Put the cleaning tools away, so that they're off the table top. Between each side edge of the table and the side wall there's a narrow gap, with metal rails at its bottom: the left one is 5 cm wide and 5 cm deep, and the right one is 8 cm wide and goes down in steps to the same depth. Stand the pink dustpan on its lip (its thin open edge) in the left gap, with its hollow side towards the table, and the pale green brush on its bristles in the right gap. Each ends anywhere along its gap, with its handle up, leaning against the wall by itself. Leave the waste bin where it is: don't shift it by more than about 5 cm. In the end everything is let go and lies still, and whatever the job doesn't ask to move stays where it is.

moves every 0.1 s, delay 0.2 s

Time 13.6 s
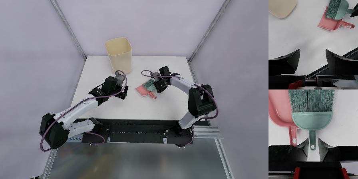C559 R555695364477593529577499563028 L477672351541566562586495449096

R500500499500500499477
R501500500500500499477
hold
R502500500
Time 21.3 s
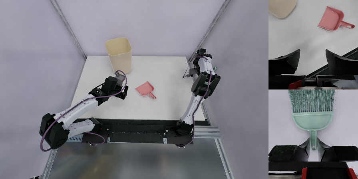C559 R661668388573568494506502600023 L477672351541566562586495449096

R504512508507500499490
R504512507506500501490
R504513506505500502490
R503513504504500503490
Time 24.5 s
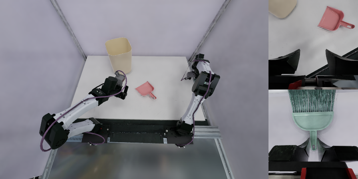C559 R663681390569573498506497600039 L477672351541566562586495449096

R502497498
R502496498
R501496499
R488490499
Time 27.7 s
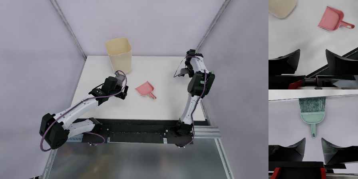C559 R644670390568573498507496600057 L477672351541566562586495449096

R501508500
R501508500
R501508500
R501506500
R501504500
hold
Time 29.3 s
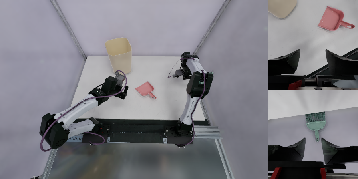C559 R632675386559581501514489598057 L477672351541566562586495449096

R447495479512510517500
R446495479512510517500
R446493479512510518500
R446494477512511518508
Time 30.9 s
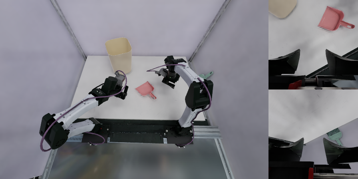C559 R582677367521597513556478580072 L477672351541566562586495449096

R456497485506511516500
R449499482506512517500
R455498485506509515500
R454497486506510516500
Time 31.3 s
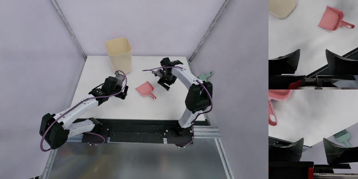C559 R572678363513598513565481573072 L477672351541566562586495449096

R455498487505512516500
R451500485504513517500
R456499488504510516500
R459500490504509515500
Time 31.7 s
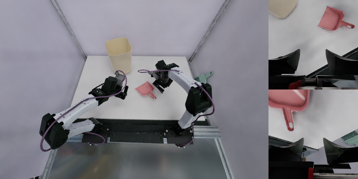C559 R561680358505599515574486566072 L477672351541566562586495449096

R465499493504509513500
R467498495504508512500
R469497495504506512500
R473497496504505511500
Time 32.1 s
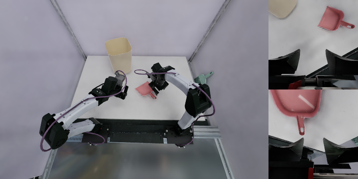C559 R552683355498599515580492559072 L477672351541566562586495449096

R476496497504504510500
R478494498504503509500
R479493498504502509500
R480494498504502508500
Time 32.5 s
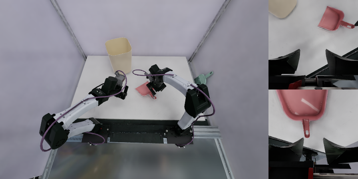C559 R547685353495599516584496554072 L477672351541566562586495449096

R480494497503501508500
R482493498503501508500
R485492499503500507500
R487492499503499507500
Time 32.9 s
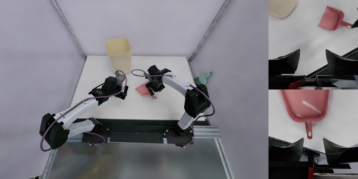C559 R544686353493598517586497552072 L477672351541566562586495449096

R489492499503499506500
R489492499503498506500
R490491499503498506500
R491492500503498505500
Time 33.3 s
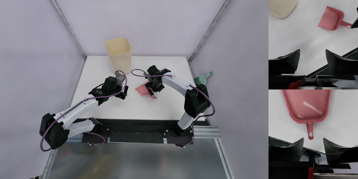C559 R543686353492598517586498551072 L477672351541566562586495449096

R493493500502499504500
R496497500
hold
hold
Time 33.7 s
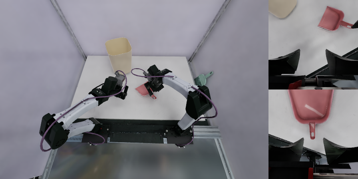C559 R541684353487597520586501552072 L477672351541566562586495449096

R501502500
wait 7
R499512502500499499494
R497520503500499499494
R496526503500499499495
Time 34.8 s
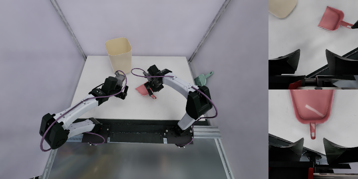C559 R540684353486597520585501552072 L477672351541566562586495449096

R495523504
R495520504500498500494
R495515505501499500494
R496514505501499500495
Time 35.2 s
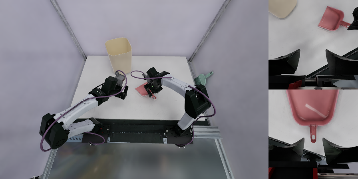C559 R540690352487597518585502552066 L477672351541566562586495449096

R496514504
R497514503
R498513502
R498512502500499500492
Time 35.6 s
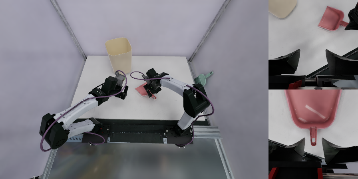C559 R539693353486597519585501553061 L477672351541566562586495449096

R498511502500499500492
R498509502500499500484
R499507501499499499489
R499506501499499499493
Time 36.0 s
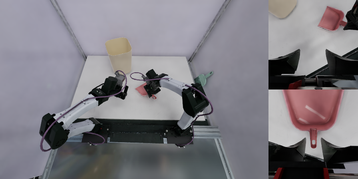C559 R539695354486597520585501553052 L477672351541566562586495449096

R499505500
R499504500
R499503501
R499503501500499499460
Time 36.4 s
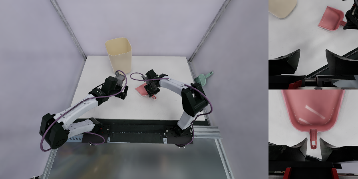C559 R539696354486597520585501553044 L477672351541566562586495449096

R499502501500499500460
R499499501501499500469
R499499501501500500474
R499499501501500500474
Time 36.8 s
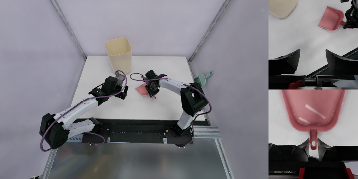C559 R539697353487597519585501553027 L477672351541566562586495449096

R500499501500500500474
hold
hold
hold
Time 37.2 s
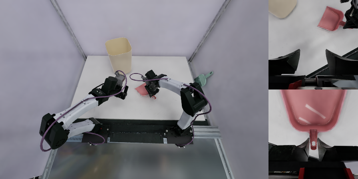C559 R538697353486597519585501553027 L477672351541566562586495449096

R501499502
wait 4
R500494501 L493498491503500498500
R500489500 L487496482506500497500
R500479500 L482495475508500495500
R501471499 L481493474510500493500
R498462501499508500490 L487497484506500495500
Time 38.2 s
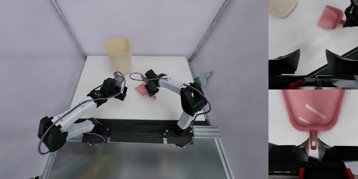C559 R538696354486597519585501553027 L475672348542564564586494449096

R495456501498514500490 L492504491
R489461503497522500490 L497506498
R487471502496528499490 L499509499498500502500
R482487498493531498490 L499508499
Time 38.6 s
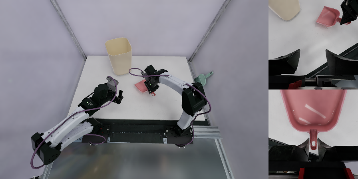C559 R535686358486597521587502549027 L471667343547554570585493448096

R478496494491532498490 L499508498
R469499495492532498490 L499507499
R463498497494532499490 L499505499
R472498497496525499490
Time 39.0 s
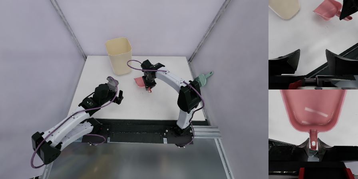C559 R528680361490597520597505525027 L471669343546555569585493448096

R472503497496524498490
R473507498497524497490
R469508502498524497490
R467515504499523496490
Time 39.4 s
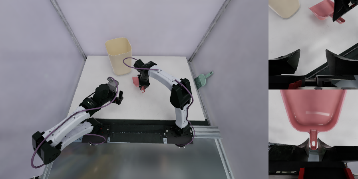C559 R517681362493598518600506503027 L471670343546556569585493448096

R471518505500522495490
R477518508502521494490
R486514505502518494490
R494513502502514494490
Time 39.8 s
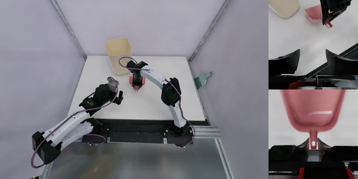C559 R506686366498598518599505485027 L471670343546556569585493449096

R498511501502511495490
R500511501502509496490
R500509501502506496490
R500508500502504497490
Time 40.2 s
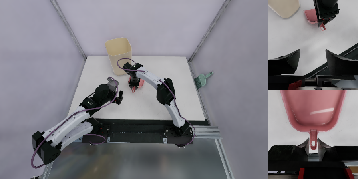C559 R502691367503598518596502474027 L471670343546556569585493449096

R500508500503503497490
R500508500503502498490
R500510499503502498490
R502513497502502497490
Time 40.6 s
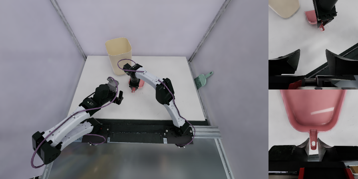C559 R502693368504598518596501471027 L471670343546556569585493448096

R502512497502502497490
R501508498502502498490
R501505498502502498490
R502504497
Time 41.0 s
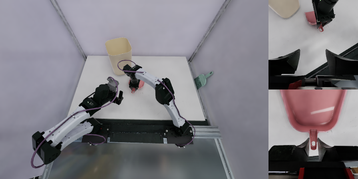C559 R502696368504598519595501470027 L471670343546556569585493448096

R502504496
R503504495
R503504495
R503502495
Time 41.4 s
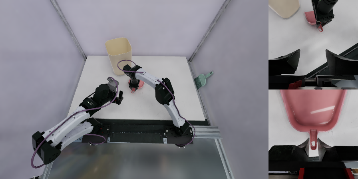C559 R501697369504598520595502470027 L471670343546556569585493448096

R504500496
R504500496
R504500496
R504500496
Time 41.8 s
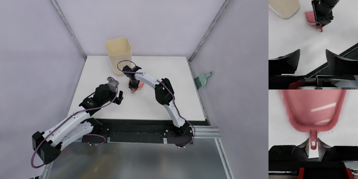C559 R501697369505598522595502469027 L471670343546556569585493448096

R503499497
R503499497
R503499497
R503499497
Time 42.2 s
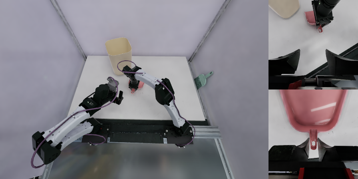C559 R501698368505597522595502469027 L471670343546556569585493448096

R503499497
R503499497
R502499497
R502499498
R502500498
R502500499
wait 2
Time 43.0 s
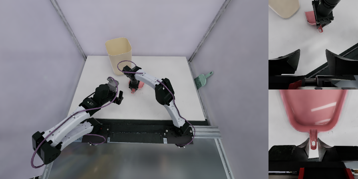C559 R501697368506598521595501469027 L471670343546556569585493448096

hold
hold
hold
R499500501500499500537
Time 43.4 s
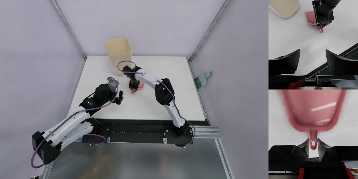C559 R502697368506598521595500468027 L471670343546556569585493448096

R499500501500500500537
R499500501500500500534
R494499506502499502500
R492499508503499503500
R492499508503500503500
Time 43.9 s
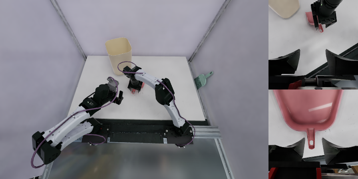C559 R504697366509598518595497469062 L471670343546556569585493448096

R493499507503500503500
R493499507503500503500
R493500506502500503500
R495500505
R497500503
R499502501
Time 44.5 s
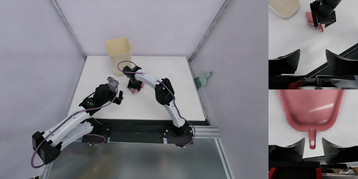C559 R503697367507598520595499469062 L471670343546556569585493448096

R501503499
R501503499
R501502499
hold
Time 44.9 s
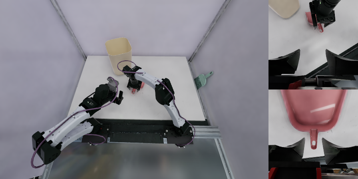C559 R502697368506598520595500469062 L471670343546556569585493448096

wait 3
R501495500
R501491500
R501483500
R503477499
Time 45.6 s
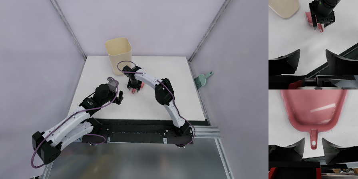C559 R501697368506598520595501469062 L471670343546556569585493448096

R512470501499502498500
R521466504498504498500
R524471504497505497500
R533474509497507498500
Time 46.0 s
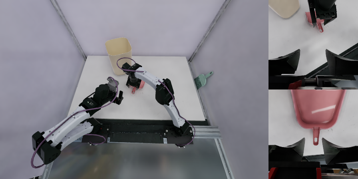C559 R500690369504597523595504469062 L471670343546556569585493448096

R539479512497509498500
R543482512497510498500
R544478515499511500500 L507502503497500502500
R543472517501511502500 L513505507493499504500
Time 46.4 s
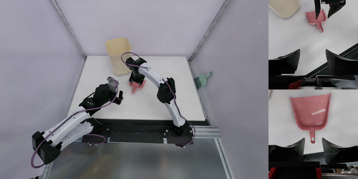C559 R508683374506598521592503462062 L471670343546556569585493448096

R541467518503511504500 L518506510491499505500
R540463518505511504500 L526501516490497505493
R540460518507511505500 L530496520491495504493
R539459518508511504500 L532495522490493504495
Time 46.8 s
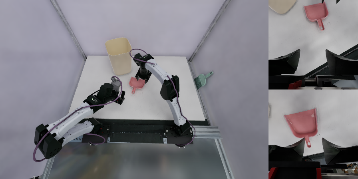C559 R521682381508598519587502451062 L473675344542565563585495448096

R539460518509511504500 L532499524490490505491
R539463518509511503500 L531504524489488506491
R537465518510510502500 L528506522490487506493
R528468513509508502500 L519503515492489505500
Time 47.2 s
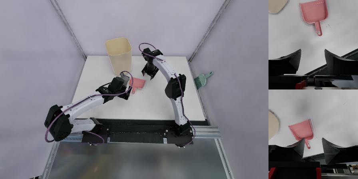C559 R533676388508597522581506441062 L484678351535574557588495452086

R516471508508504501500 L515502512494490504491
R507474504508502501500 L513500509495491504491
R502475502507501501500 L515501510496491504493
R501477501507501501500 L514502508496492504500
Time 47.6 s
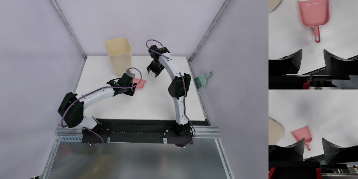C559 R542674391509597523575509435062 L491681357527580554592497460077

R501477501507501501500 L510501506497493504500
R501477501506501500500 L507499505497494504500
R501479500506501500500 L507498505498494503500
R501486501504501500500 L507497504498495503500
